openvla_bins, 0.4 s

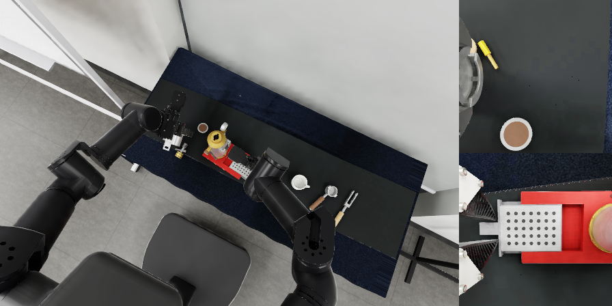R 116 90 1160, 1 12 99, 55 -83 9, 29. L -214 -96 1168, 1 2 100, 95 31 -1, 68. Camera 1174, -1 -25 -97

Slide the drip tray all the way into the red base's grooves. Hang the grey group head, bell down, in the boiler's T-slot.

120 124 130 128 128 128 90 128 128 128 128 128 128 83
